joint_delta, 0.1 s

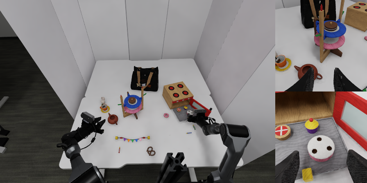R joints -12 113 -43 -17 -35 7, 456 -329 69, 85 7 -52, 8 -100 -1, 65. L joints 39 65 -38 -75 63 107, 303 305 255, 77 -46 -44, -51 -86 -1, 26. Camera -129 78 961, 68 1 -73, 0 -100 -2

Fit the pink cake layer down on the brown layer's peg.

R512559436512499491499 L500500500500500500501
